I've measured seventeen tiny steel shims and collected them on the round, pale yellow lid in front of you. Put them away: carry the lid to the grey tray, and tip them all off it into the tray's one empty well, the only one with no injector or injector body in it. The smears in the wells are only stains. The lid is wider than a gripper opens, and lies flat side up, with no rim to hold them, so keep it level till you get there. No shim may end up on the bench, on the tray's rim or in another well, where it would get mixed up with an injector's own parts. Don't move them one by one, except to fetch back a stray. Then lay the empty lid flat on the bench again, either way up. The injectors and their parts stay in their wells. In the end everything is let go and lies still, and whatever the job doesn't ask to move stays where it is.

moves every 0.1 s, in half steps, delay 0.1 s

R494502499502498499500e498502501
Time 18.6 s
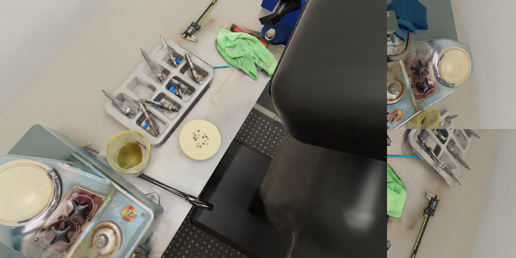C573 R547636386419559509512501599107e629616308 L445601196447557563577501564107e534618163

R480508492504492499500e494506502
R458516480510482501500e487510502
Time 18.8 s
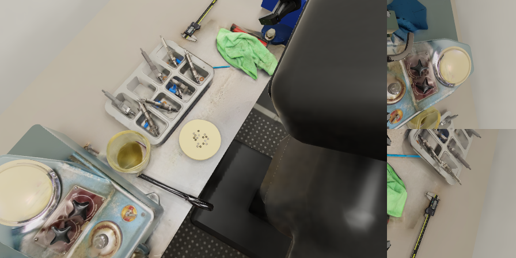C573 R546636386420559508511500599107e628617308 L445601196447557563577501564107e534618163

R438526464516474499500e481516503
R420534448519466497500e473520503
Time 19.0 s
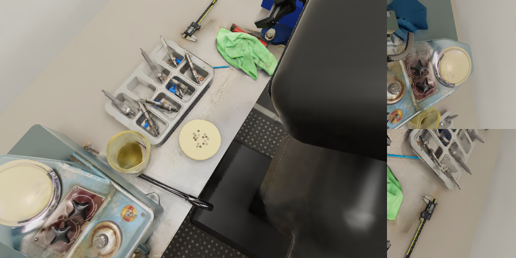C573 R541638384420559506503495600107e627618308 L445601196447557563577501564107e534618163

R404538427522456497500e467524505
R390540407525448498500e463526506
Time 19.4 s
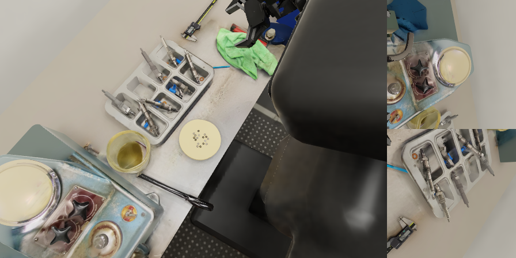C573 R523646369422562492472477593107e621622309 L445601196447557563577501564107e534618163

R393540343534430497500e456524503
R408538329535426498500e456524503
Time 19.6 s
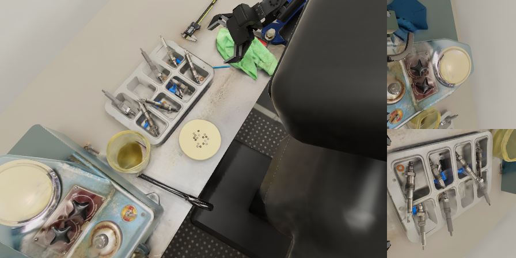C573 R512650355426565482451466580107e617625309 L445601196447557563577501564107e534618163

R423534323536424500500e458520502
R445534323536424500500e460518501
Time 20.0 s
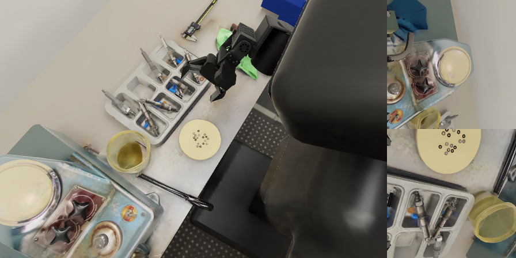C573 R498659317444575465417450525107e608629309 L445601196447557563577501564107e534618163

R490524370530442502500e472510497
R498520396526452502500e477508498
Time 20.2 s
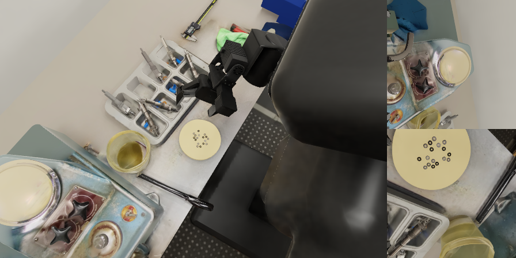C573 R497662304452579463414449501107e605630309 L445601196447557563577501564107e534618163

R502514424518464502500e483506499
R504508456510478501500e490504499
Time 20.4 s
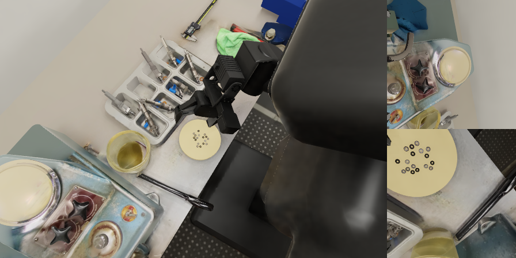C573 R497664295456582463416448486107e604630309 L445601196447557563577501564107e534618163

R501502483504492499500e496502501
hold
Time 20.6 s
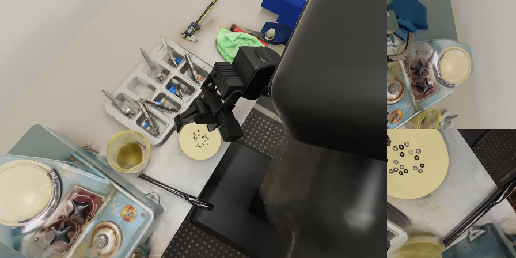C573 R498664294457582462416449482107e603630309 L445601196447557563577501564107e534618163

hold
hold
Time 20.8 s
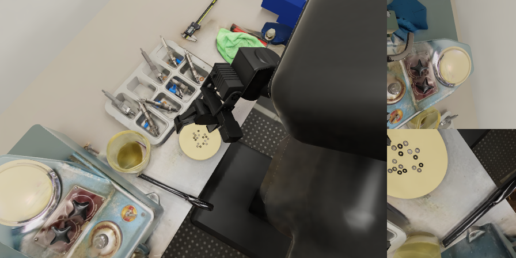C573 R498664293458582463416449482107e603630309 L445601196447557563577501564107e534618163

hold
R496502498500500500488
R491506497500500500488
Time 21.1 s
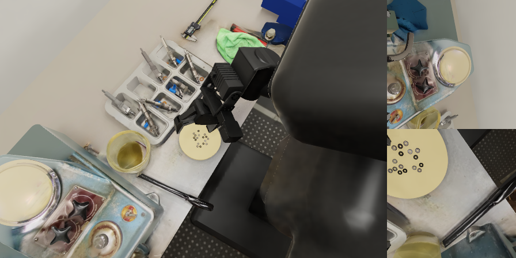C573 R497664293458583463416449482106e603631309 L445601196447557563577501564107e534618163

R487508494500500500471e496502537
R483508492500500500478e493500548
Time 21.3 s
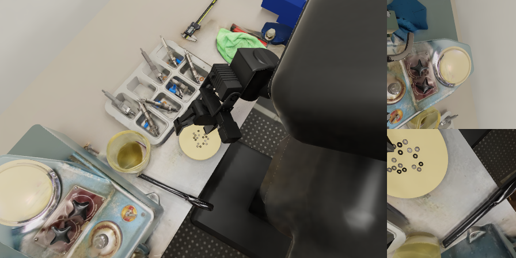C573 R496665293457582463416449483090e602631312 L445601196447557563577501564107e534618163

R484512491503498501466
R482510491501498502478
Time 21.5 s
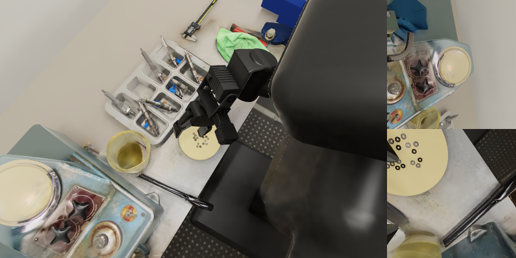C573 R495666292458583463416449482075e601631314 L445601196447557563577501564107e534618163

R482510491500500500467e487502530
R482510491498500501477e485500539
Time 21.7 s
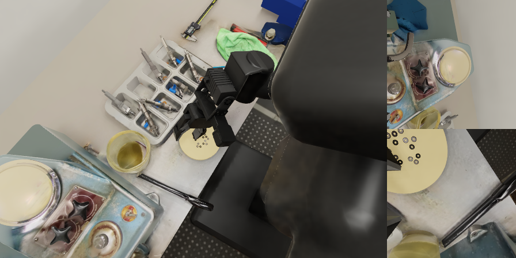C573 R493667291457583463416449482056e600631316 L445601196447557563577501564107e534618163

R484512491500498500466
R483512492500500500477
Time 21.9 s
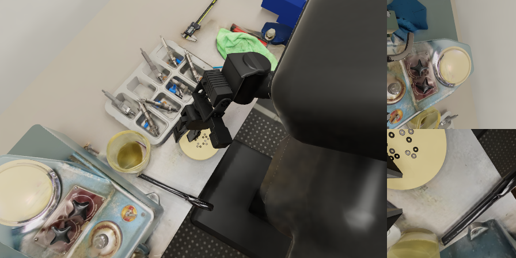C573 R491668290457582463416449482036e598631319 L445601196447557563577501564107e534618163

R480510492500500500474
R482512491500500500484e482500527
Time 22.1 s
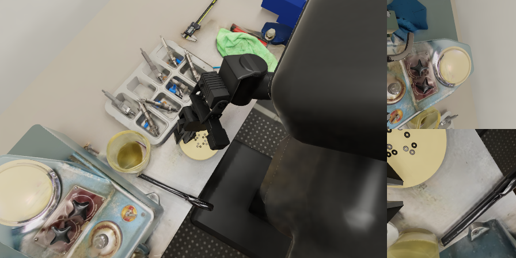C573 R490669290458583463416449482018e597632319 L445601196447557563577501564107e534618163

R484516494500500500486e484498534
R491524497502498499495
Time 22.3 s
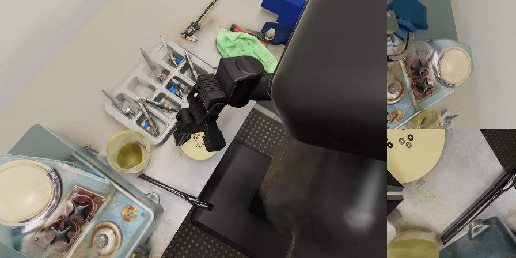C573 R488671289457583463416449482000e595632322 L445601196447557563577501564107e534618163

R491522497
R492518498
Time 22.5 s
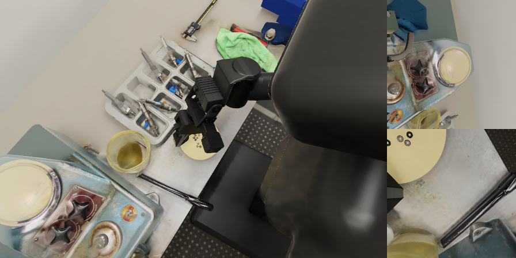C573 R487673289458583463416449482000e594632323 L445601196447557563577501564107e534618163

R502508499e502496521
R510504501e511494527
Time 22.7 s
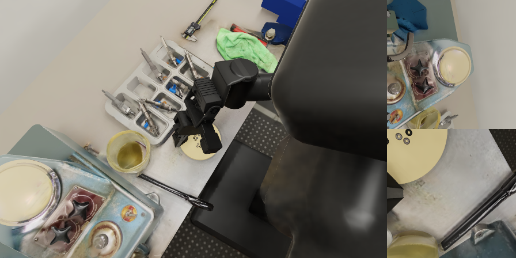C573 R486674288458583463416449482000e594631324 L445601196447557563577501564107e534618163

R519502504
R522500504
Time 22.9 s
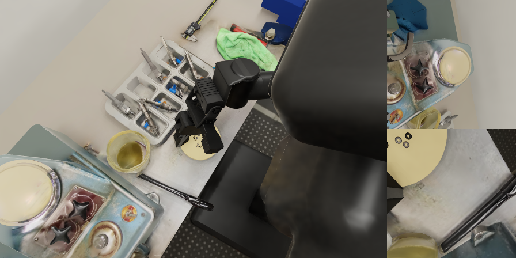C573 R488674289458583463416449482000e595631326 L445601196447557563577501564107e534618163

R528502506
R529502507
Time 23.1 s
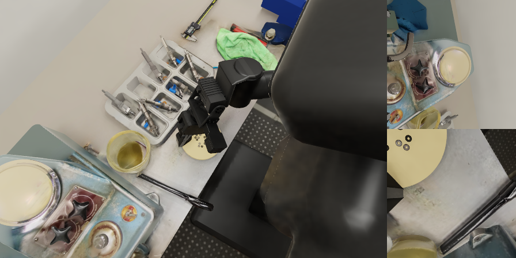C573 R490674289458583463416449482000e597630327 L445601196447557563577501564107e534618163

R529502504
R529502504
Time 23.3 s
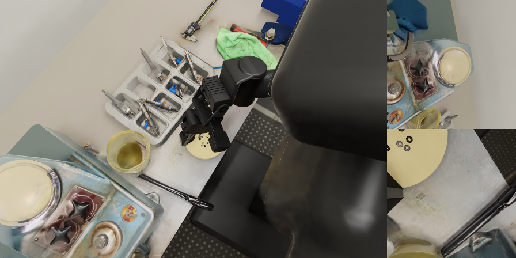C573 R493674290458583463416449482000e600629328 L445601196447557563577501564107e534618163

R531502506
R531502506
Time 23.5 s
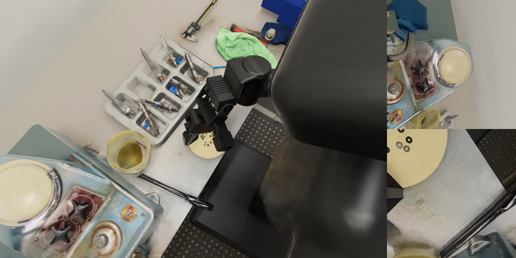C573 R496674290458583463416449482000e603628328 L445601196447557563577501564107e534618163

R531502506
R529502504
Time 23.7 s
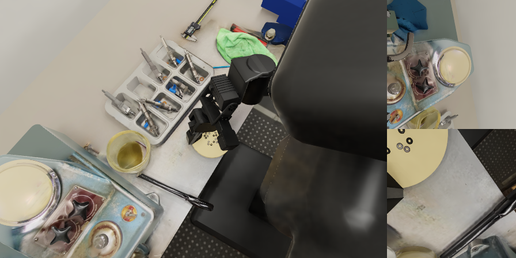C573 R498674291458583463416449482000e605628329 L445601196447557563577501564107e534618163

R529502507
R531500506
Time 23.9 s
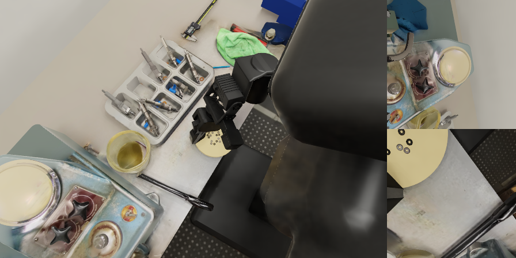C573 R501674292458583463416449482000e608626330 L445601196447557563577501564107e534618163

R531500506
R529502504
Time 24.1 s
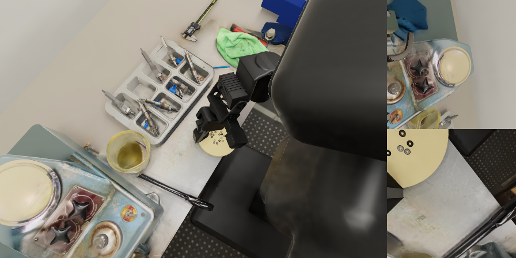C573 R504674292458583463416449482000e610625330 L445601196447557563577501564107e534618163

R527502504
R525502505
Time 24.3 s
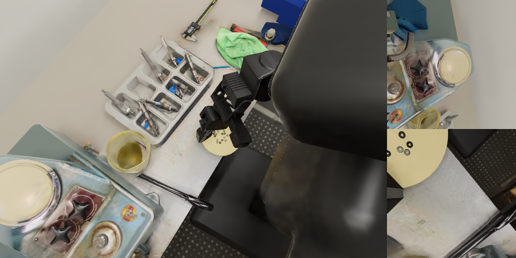C573 R507674293458583463416449482000e613623331 L445601196447557563577501564107e534618163

R523484502498498508500
R521468498498496516500
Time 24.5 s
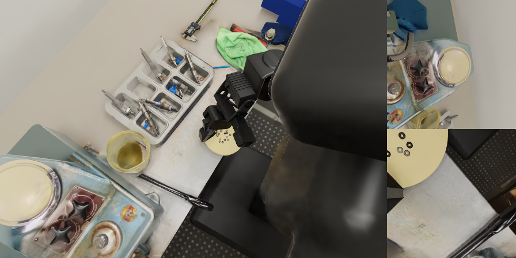C573 R508674293457582463417448482000e615622332 L445601196447557563577501564107e534618163

R527476497498492523500
R529492497498488530500
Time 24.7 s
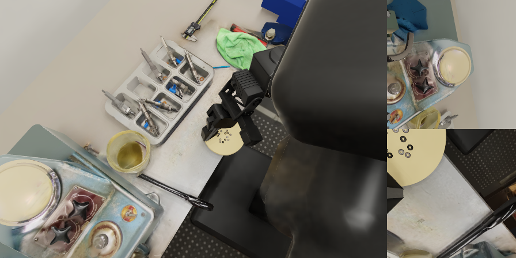C573 R510670293451578461421441481000e619619334 L445601196447557563577501564107e534618163

R536502500498488533500
R538502499498488533500
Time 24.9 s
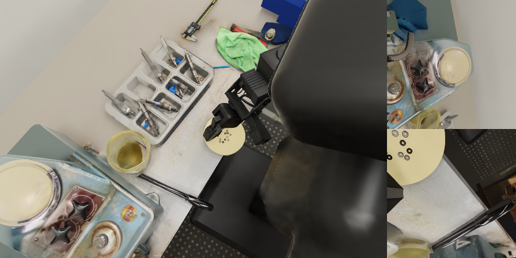C573 R512668292441569457433429478000e625613337 L445601196447557563577501564107e534618163

R540504499498488530500
R539504498497488531500
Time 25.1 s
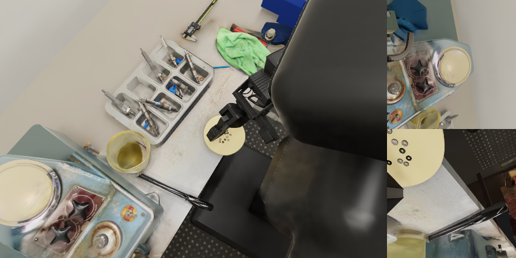C573 R515668292436563455441423476000e628610339 L445601196447557563577501564107e534618163

R537504497498488533500
R537504497499488532500
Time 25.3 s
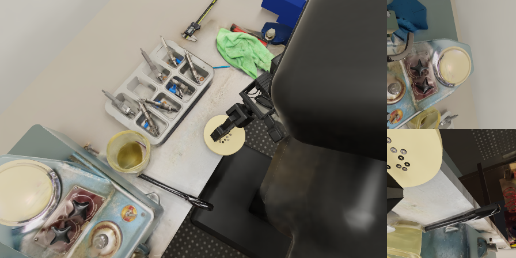C573 R517667292431553451453415475000e630606341 L445601196447557563577501564107e534618163

R526504499498492516500
R535488498490498514500
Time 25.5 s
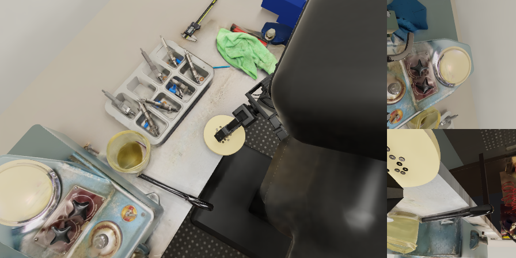C573 R520668291428546449462411474000e632603342 L445601196447557563577501564107e534618163

R545464496482500527500
R559466495479500526500
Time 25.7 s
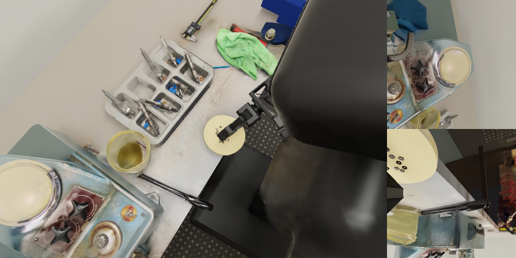C573 R523664291424537446470407478000e634600343 L445601196447557563577501564107e534618163

R555470497481500525500
R533488499489500512500
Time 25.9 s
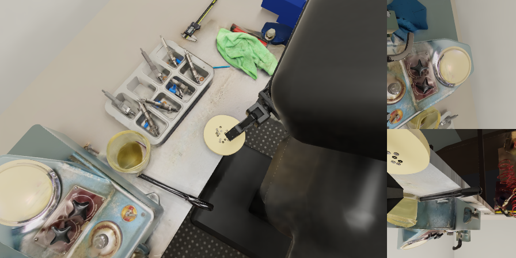C573 R530659290420521443483402487000e637596343 L445601196447557563577501564107e534618163

R514504500
hold
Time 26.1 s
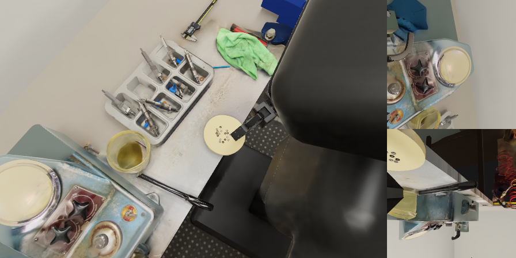C573 R531659290420520443484402488000e638595343 L445601196447557563577501564107e534618163

hold
R507504500499500503514
R511506498499502503506
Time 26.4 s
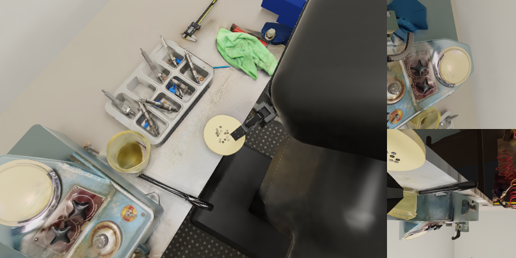C573 R532659290420519443484402488002e638595343 L445601196447557563577501564107e534618163

R517512496498504504505
R523514494494504506500
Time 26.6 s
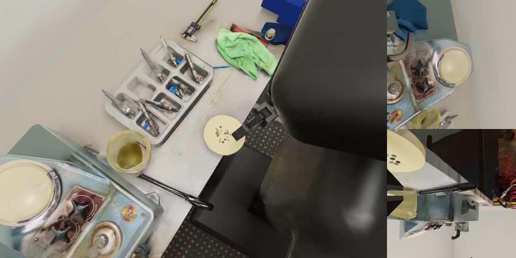C573 R533660290419518444486402489004e639595342 L445601196447557563577501564107e534618163

R526520495493504504500
R524518496495506503500
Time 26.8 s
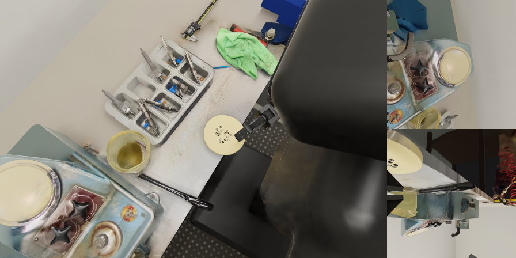C573 R535661290419516444488401491004e639595341 L445601196447557563577501564107e534618163

R524518496496506505505
R524518493496506505505
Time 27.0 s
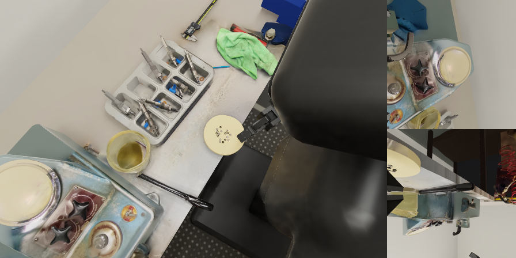C573 R537663290417513445489401492005e640595339 L445601196447557563577501564107e534618163

R524518493496506505507
R524516493494504506505
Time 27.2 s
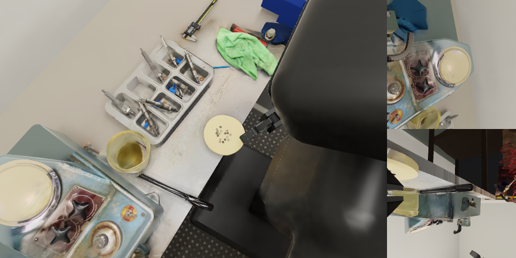C573 R539665289416511447491401494009e641596337 L445601196447557563577501564107e534618163

R526518495494504506506
R524518496496506505500
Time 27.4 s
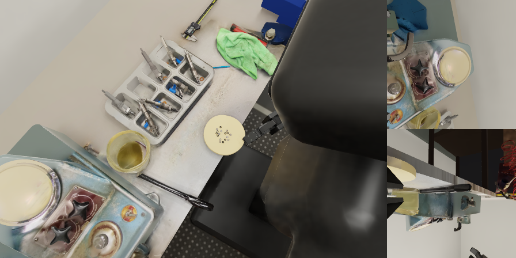C573 R542666289415508448494400496012e641596335 L445601196447557563577501564107e534618163

R521518496496506505507
R518520495496506505506
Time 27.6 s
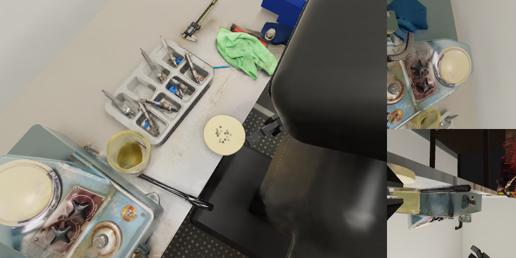C573 R545668288414505450496400497016e641597333 L445601196447557563577501564107e534618163

R509524496498506504514
R503526498498504504511
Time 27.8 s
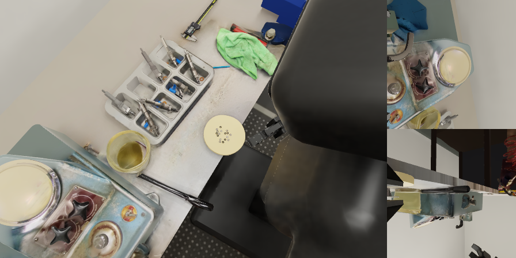C573 R547671288413503451497400498022e641599331 L445601196447557563577501564107e534618163

R500516500498502504507
R496516501499502503509
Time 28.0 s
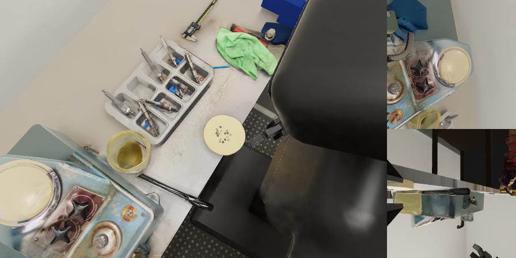C573 R547672288412502452498400499028e640600330 L445601196447557563577501564107e534618163

R494518499498504504508
R494512499498504501505
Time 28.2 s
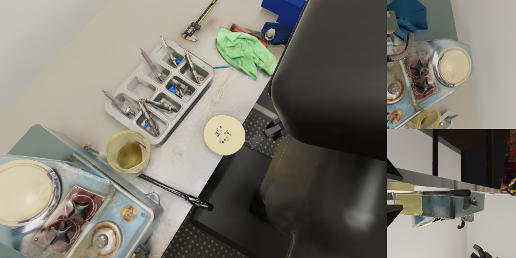C573 R547674288412501453499400499033e640601329 L445601196447557563577501564107e534618163

R487506499
R481500501
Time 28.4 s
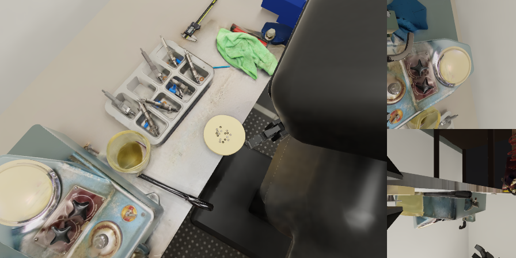C573 R546675288411501454499400500036e639603328 L445601196447557563577501564107e534618163

R480500499
R482500498499500503494
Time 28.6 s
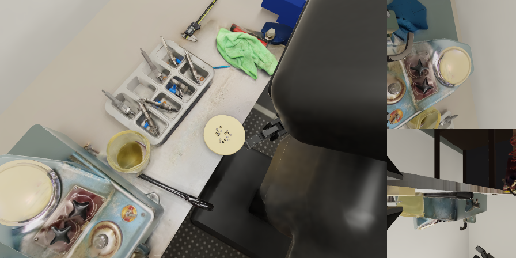C573 R544676288411501454499400499036e639603328 L445601196447557563577501564107e534618163

R483500499498500501494
R486500500
